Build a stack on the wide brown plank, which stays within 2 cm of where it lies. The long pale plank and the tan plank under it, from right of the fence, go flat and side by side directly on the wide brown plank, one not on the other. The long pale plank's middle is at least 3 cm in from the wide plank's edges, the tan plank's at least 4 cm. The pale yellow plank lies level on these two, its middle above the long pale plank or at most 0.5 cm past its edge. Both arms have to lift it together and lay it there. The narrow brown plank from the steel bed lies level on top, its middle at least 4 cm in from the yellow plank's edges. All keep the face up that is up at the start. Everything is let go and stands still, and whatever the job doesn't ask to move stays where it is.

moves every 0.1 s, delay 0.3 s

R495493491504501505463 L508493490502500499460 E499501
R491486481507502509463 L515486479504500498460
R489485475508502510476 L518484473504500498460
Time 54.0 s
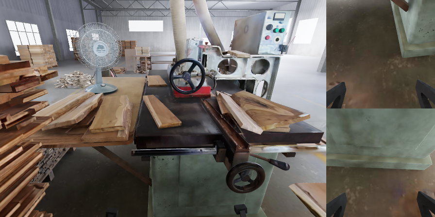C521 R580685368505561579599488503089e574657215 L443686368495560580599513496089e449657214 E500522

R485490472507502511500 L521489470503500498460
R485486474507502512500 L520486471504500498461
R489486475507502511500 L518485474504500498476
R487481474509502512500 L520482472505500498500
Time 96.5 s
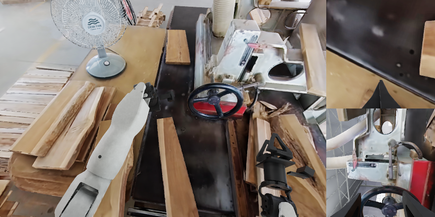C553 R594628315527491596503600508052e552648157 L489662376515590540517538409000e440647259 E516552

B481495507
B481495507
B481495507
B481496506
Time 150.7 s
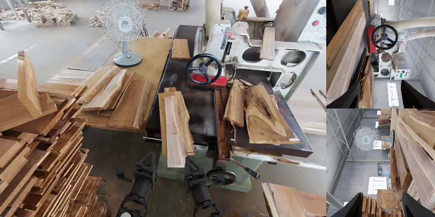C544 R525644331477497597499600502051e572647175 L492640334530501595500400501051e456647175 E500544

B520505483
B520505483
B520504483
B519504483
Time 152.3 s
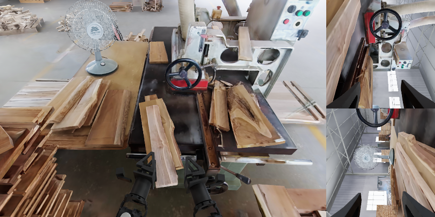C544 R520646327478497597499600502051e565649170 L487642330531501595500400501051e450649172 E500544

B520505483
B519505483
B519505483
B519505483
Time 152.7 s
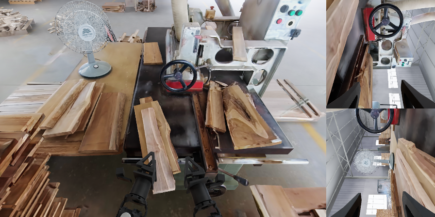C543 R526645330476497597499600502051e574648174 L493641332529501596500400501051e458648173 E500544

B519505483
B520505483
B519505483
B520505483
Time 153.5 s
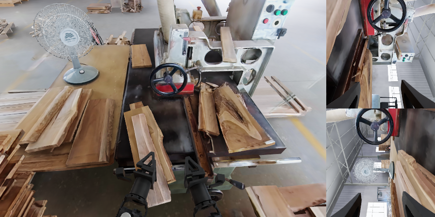C543 R527644331476497597499600502051e574647174 L494640333530501596500400501051e459647174 E500544

B520505483
B515504488
B510504493
B505503497
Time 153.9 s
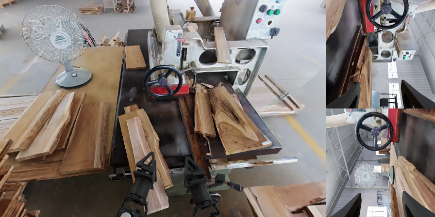C544 R525647331476497597499600502051e573650174 L492642333529501596500400501051e457650173 E500544

hold
hold
hold
L508500512499505503492
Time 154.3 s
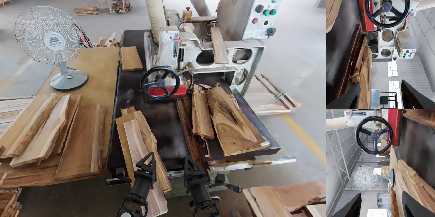C544 R527646330474497597499600502051e578649174 L494642331527501596500400501051e462649173 E500544

L516501525498510505492
L520499535498512506495
L511495524500507504500
L512497522499507503500
L517504524497510504500
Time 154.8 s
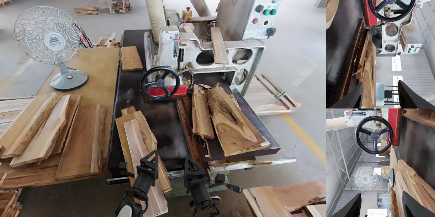C544 R527646330474497597499600502051e578649174 L498643338537506593506400504044e460651179 E500544

L521504533497512506500
L510494525500507504500
L510495524499507504500
L516502525497510505500
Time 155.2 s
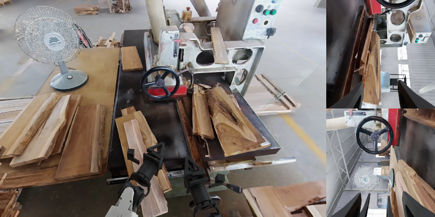C544 R527646330474497597499600502051e578649174 L505645348548511587511401507044e457654193 E500544

L521504532497512506500
L510494525500507503500
L510495524499507504500
L515502525497509505500
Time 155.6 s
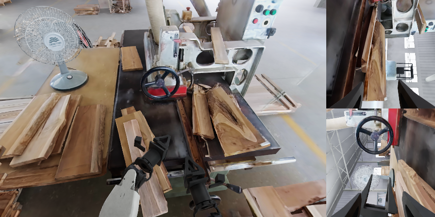C544 R527646330474497597499600502051e578649174 L511646357558518580518402509044e455655208 E500544

L519505533497511506500
L510494525500507503500
L510495524499507504500
L515501525497510505500
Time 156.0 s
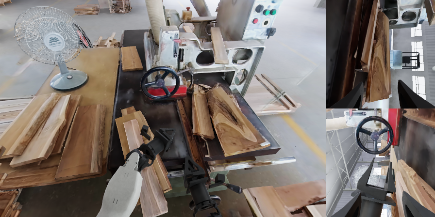C544 R527646330474497597499600502051e578649174 L517646366566523571524403509044e454654223 E500544

L519506533496511507500
L509494526500506503500
L510493525500506503500
L516500526498510504500e492480545
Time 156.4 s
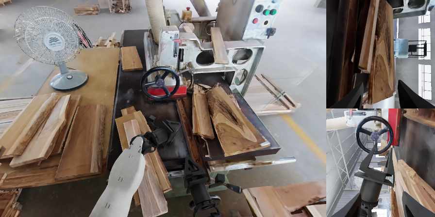C544 R527646330474497597499600502051e578649174 L523648375573531561532406510044e454651238 E500544

L520506532496512506500e491473556
L519501536498511506500e494469558
L515504540498510506500e498467557
L511507533498507505500e498470547
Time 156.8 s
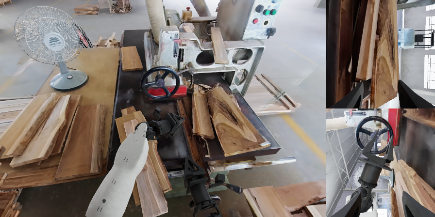C544 R527646330474497597499600502051e578649174 L531649383578536551537407508044e453645254 E500544

L511514523499505503500e499477533
L508515516
L504518510499501501500
L503514505
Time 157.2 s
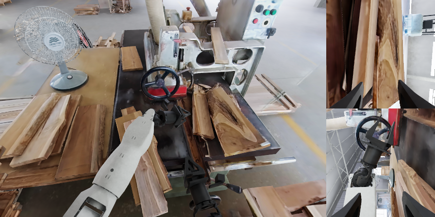C544 R527646330474497597499600502051e578649174 L537651396582540542541409505044e453637270 E500544

L506509502e493491509
L506505503e490490509
L501504506
L493505509
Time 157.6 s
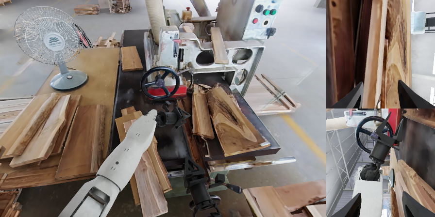C544 R527646330474497597499600502051e578649174 L540659396582541539543410506044e453634274 E500544

L495507505
L500507503e494494505
L501507503e493492507
L499504504
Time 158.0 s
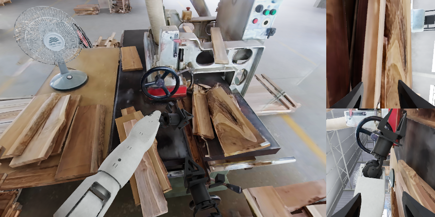C544 R527646330474497597499600502051e578649174 L540661397582541540543410506044e452632276 E500544

L494500506
L494499504
L496499502
L497499502
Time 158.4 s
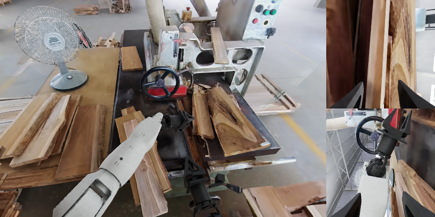C544 R527646330474497597499600502051e578649174 L541663397582542540543410506044e451631277 E500544

L497499502
L498499501
hold
hold
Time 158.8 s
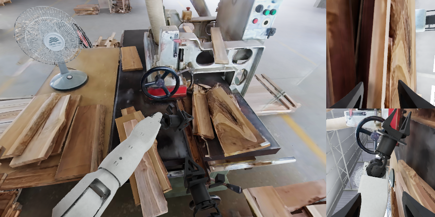C544 R527646330474497597499600502051e578649174 L541663398582542540543410506044e451631277 E500544

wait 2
L506501504
L513502509
L516504510
L523501507
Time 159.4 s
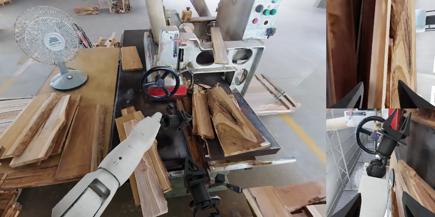C544 R527646330474497597499600502051e578649174 L540664398582541540543410506044e452630278 E500544

L518500502
L513501502e505493507
L511503503e503492508
L508503505
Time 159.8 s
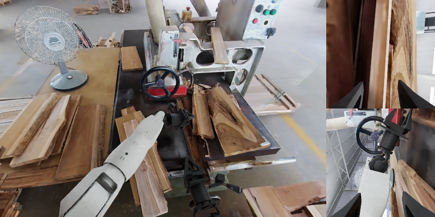C544 R527646330474497597499600502051e578649174 L546665402581541541543410506044e456628282 E500544

L504499505
L506499503
L511500501
L512501501
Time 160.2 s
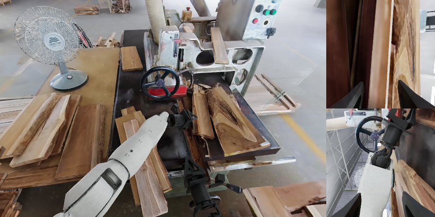C544 R527646330474497597499600502051e578649174 L547668404581542541544410506044e458626284 E500544

L511501502
L510501501
L507500500500500501460
L505498499500500500460e498496502
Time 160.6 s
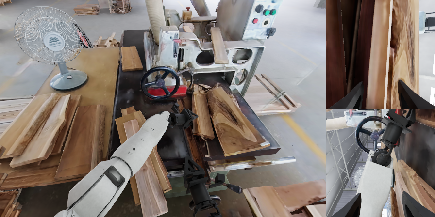C544 R527646330474497597499600502051e578649174 L549668405581541541543410506044e460625285 E500544

L504497499500500499470e497497502
L502497499500500500478
L502498499500501501478
L502498499500501501478
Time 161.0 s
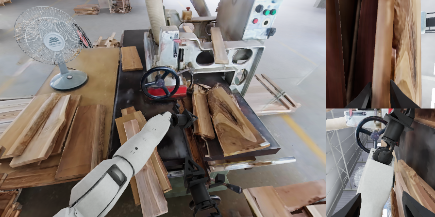C544 R527646330474497597499600502051e578649174 L550669405581541542543410506023e461624286 E500544

hold
hold
hold
hold
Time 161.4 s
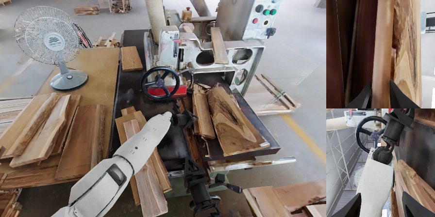C544 R527646330474497597499600502051e578649175 L550669405581542542544410505022e461624286 E500544

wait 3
R510500511498501501500 L500496500499499497490
R520502522497501502500 L500492501498499494490
R521501524498502501500 L500493500498500494490
R519499525499501501500 L500492501499500493490
R519502525497501502500 L500492501498499493490
R518503522497501501500 L500493501498499494490
R521500525498501501500 L500491501499499493490
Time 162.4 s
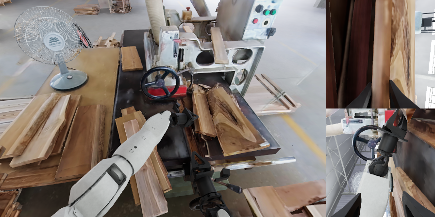C544 R534647338476500597497600499051e578651180 L551666405583537541538408507021e461624286 E500544

R521500526498500501500 L500490501499499492490
R518501523498501501500e497504519 L500489502499499492490e496496502
R521500524498501501500e497503520 L500489502499499492490e496496503
R520502526497501502500 L498488503499499492490
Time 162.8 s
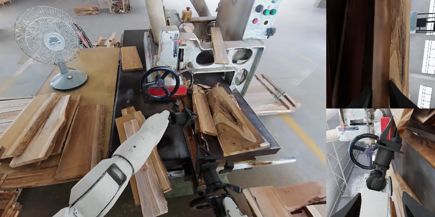C544 R542650347477505597495600494051e579653187 L551664405586533540532406510020e461624286 E500544

R516502523497501502500 L496489504498499492490
R518498524 L497488504499499492490
R518500523498500501500 L498488503499498492490
R518502522497501501500 L498488503499498492490
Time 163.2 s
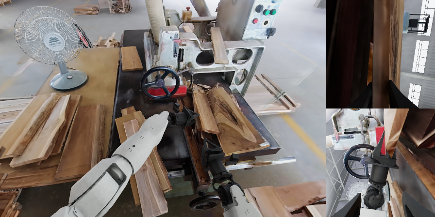C544 R551652356479509597495599490051e580655195 L551662405588527539524404512020e461624286 E500544

R512498515 L498491503500498494490
R508497511 L499492503500499495490
R507500511499500501500 L500491503500499494490
R508502511 L500489504500498494490
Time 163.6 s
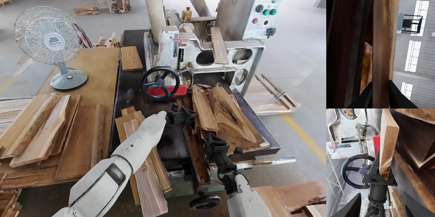C544 R558652364481511598493599488051e580655202 L550660405589523539518403514020e461624286 E500544

R509499510 L500489503500498495490
R506497508 L500490503500499495490
R505499507499500500500 L500491503500499495490
R505499506 L500490503500499495490
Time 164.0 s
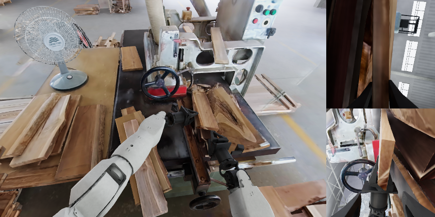C544 R560653367480512597492599486051e581656206 L550659405590520539515402516020e461624286 E500544

R506498507 L500490503501498496490
R506498507500500501500e496499507 L500490503501498496490
R504499505e495499504 L500491502501499496490
R501498502 L500491503501499496490
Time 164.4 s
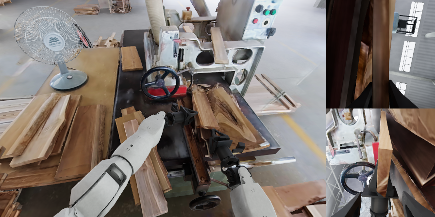C544 R562653370480513597492599486051e581656208 L550659406590519539513402516020e461624286 E500544

R497498500 L500491503501499496490
R496499500 L500491503501499496490
R497498500 L501491502501499497490
R497498500 L501492502
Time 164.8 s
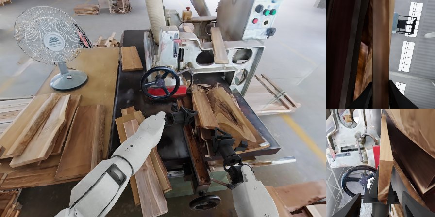C544 R564654371481513597492599485051e581656209 L550659406590518539512402516020e461624286 E500544

R498499500 L501493502
R498499500 L501494501
R499498500 L501494501
L501494501
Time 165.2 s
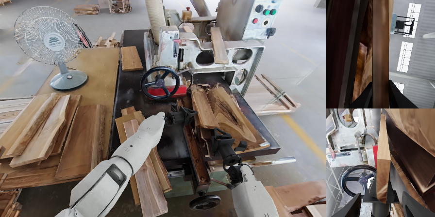C544 R564654371481513597492599485051e581656209 L550659406590517540511402516020e461624286 E500544

L501494501
L501495501
L501496500
L501497500
L501497500
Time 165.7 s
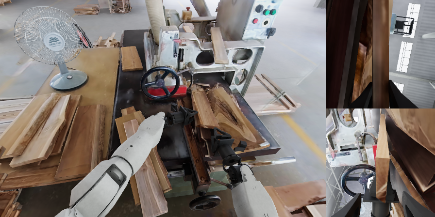C544 R564654371481513597491599485051e581656209 L550658406590516540510402516020e461624286 E500544

L501497500
L501498500
L501498500
L501498500
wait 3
R502500511500498501500
R504501521500497503500
R502500528500497502500
R502498529500498501500
R499499526
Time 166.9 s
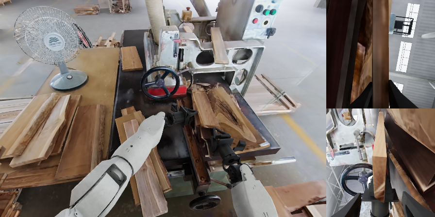C544 R563655375477513596489598484051e581656214 L550658406590516540510402516020e461624286 E500544

R498501521
R497501517
R497501509
R498500508e493498507
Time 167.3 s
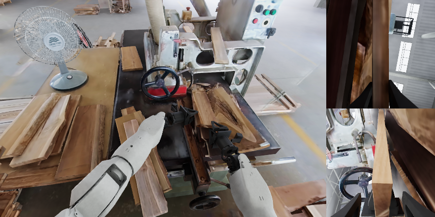C544 R563655385476513596489598484051e581655223 L550658406590516540510402516020e461624286 E500544

R498500508e493498507
R496501509
R498499508
R499499508
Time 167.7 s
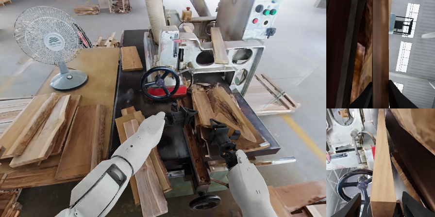C544 R562656388475513596489598484051e580655227 L550658406590516540510402516020e461624286 E500544

R498500508
R498500506
R498499503501500500460
R499499501501500500460
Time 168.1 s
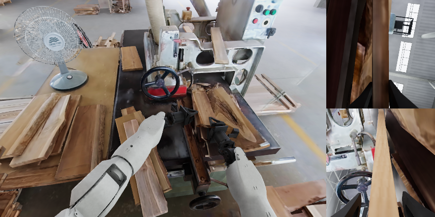C544 R562656390476513596489598484051e579655229 L550658406590516540510402516020e461624286 E500544

R499501500500500500462
R499499500500500500481
R499499500500500500481
R499499500500500500481
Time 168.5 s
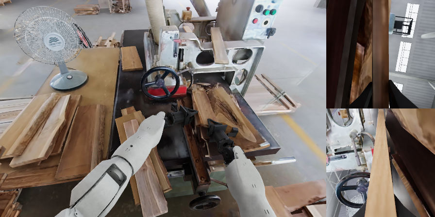C544 R561656391476513596489598484020e578654230 L550658406590515540510402516020e461624286 E500544

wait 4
L499499500499500500522
L500500500499500500522
L500499500500500500519
L500503499
R500498500 L499504499
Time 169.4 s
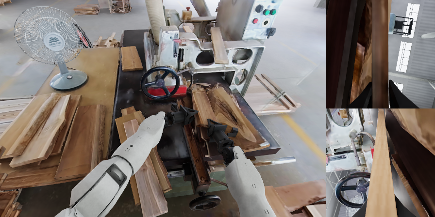C544 R561657391476513596489598484020e578654230 L550656407590514541508402516039e462624286 E500544

R500498500 L499504499
R500498500 L499503499
R500498500 L489501495
L478500490
L471497486
R502499500 L465498487
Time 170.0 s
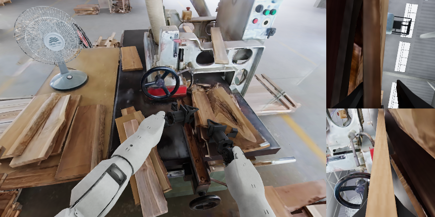C544 R561657391476513596489598484020e578654230 L550656406590515541510402515040e460625285 E500544

R505499501503502499490 L468494490
R507499501505502498490 L472489492e481510484
R506499501504501498490 L481492496e492508488
R502495501506500499490 L487500493
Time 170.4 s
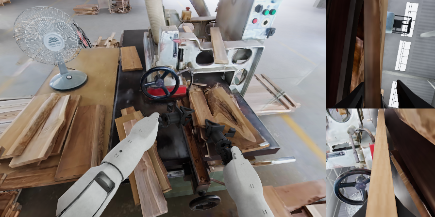C544 R559658391474512596490598485020e578655230 L540652401591513540508401515041e451628280 E500544

R500491502508499498490 L491508489497501504500
R500490502509499499490 L490505489498501503500
R500489502507500501490 L489508494498500504500
R501490502506500500490 L487508497498499504500
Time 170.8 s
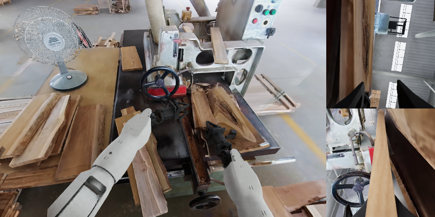C544 R560660391476508597494599490020e578655229 L537644400591510540505401514041e448630278 E500544

R501490502506500500490 L489508496498500503500e500505492
R501490502507499500490 L491508495498500503500e502506491
R502490502506499500490 L493510494498500503500
R503491502506500500490 L497510492498501504500
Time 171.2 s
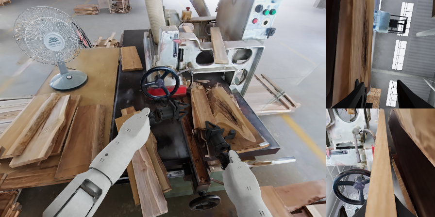C544 R560660391476504597496600495020e579655229 L533641401591510541505401514041e446631276 E500544

R503491503506500500490 L495509493498500503500
R503491503505500501490 L494510495498500503500
R503492503503500501490 L494513496498500503500
R504492502 L494516497498500504500e501503495
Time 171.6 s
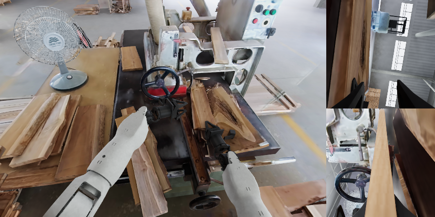C544 R559659391475499597497600500020e579655229 L533639399591510540505401514041e446632275 E500544

R504491502503500502490 L494516497498500504500e501503495
R504492502503500502490 L496515497498500503500
R503493502 L499515496498500503500
R503493502 L499511496498500503500
